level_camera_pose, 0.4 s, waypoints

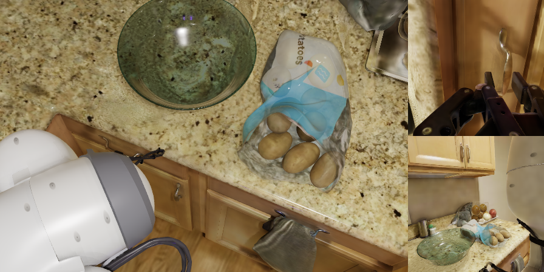R -200 1100 398, 27 52 81, -21 85 -48, 30. Camera 1010, 0 92 39, 100 0 0
R450775350527552581479585452030

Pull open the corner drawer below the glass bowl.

R451783355528553580479585451030
